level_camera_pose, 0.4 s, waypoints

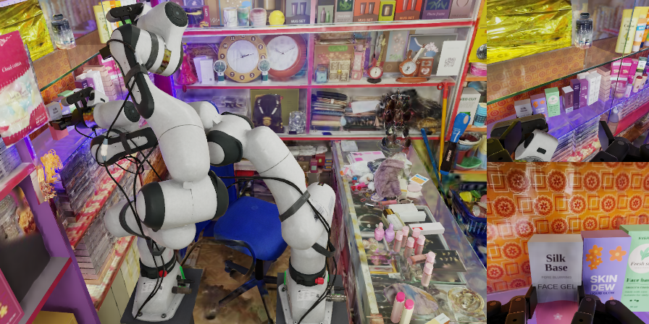R -695 547 1243, -91 21 36, 37 1 93, 47. L -422 309 1210, -71 40 58, 64 0 77, 89. Camera 1111, -2 52 86, 100 5 0
R326637561409521536537501593047 L394577552429540558564500577089

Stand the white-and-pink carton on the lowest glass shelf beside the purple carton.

R326638561409521536537500593076 L394577552430540558564500577089
